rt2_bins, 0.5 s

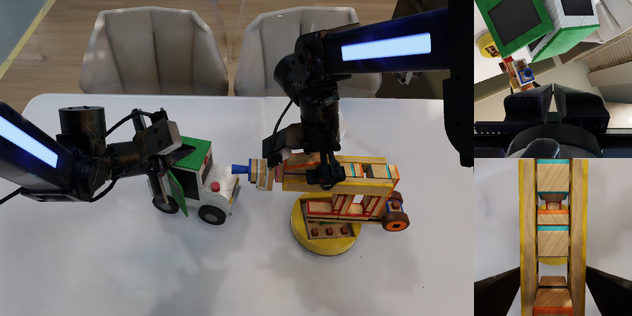R 385 -180 191, -5 -24 -97, -99 16 1, 67. L 430 65 227, 39 -86 -34, 88 23 42, 0. Camera 5 27 702, 64 -7 -76, -11 -99 0

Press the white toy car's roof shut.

0 127 128 127 128 129 128 173 128 128 128 128 128 128 255
